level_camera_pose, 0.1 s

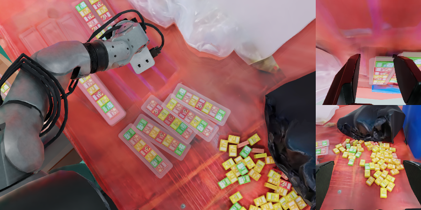R 73 762 -127, 72 32 62, 65 -2 -76, 82. L -87 920 358, -22 88 43, -85 4 -52, 39. Camera 933, 0 98 19, 100 0 0
R518690218572532562565498424082 L478730339478588543415504448039

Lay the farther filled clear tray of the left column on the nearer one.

L477730339478588541416504446039
